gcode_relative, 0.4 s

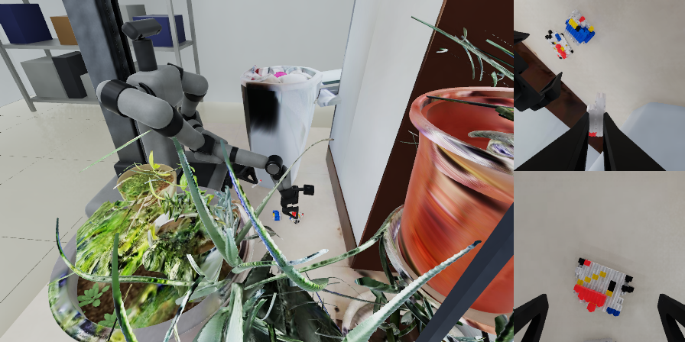R 521 -24 65, 42 4 -91, -4 -100 -6, 89. L 335 54 143, 67 -3 -74, -55 65 -52, 11. Camera 430 -843 818, -8 82 -56, 100 10 0

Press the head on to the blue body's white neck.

T1 G91 G1 X0.6 Y0.9 Z-1.5 A-0.1 B-0.5 C-3.9 S90.0
T2 G91 G1 X0.0 Y0.0 Z0.0 A0.0 B0.0 C0.0 S6.8
